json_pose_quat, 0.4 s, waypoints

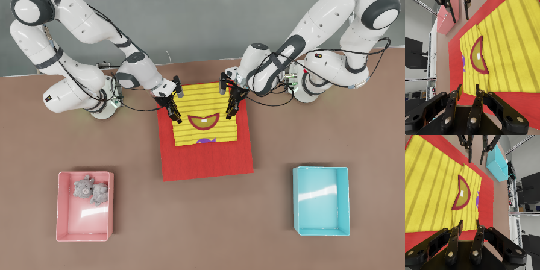R 125 -133 184, 59 36 -73, 74 13 66, 36. L 122 99 176, 59 -33 -74, -75 11 -65, 36. Camera 336 -38 1519, -9 1 -100, 8 100 0
{"right": {"position": [0.125, -0.133, 0.184], "rotation": [0.133, 0.564, 0.738, 0.346], "gripper": 0.036}, "left": {"position": [0.122, 0.099, 0.176], "rotation": [0.141, -0.576, 0.733, -0.334], "gripper": 0.036}}

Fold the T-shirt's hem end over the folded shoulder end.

{"right": {"position": [0.111, -0.126, 0.181], "rotation": [0.113, 0.568, 0.746, 0.330]}, "left": {"position": [0.108, 0.084, 0.180], "rotation": [0.122, -0.580, 0.735, -0.330]}}
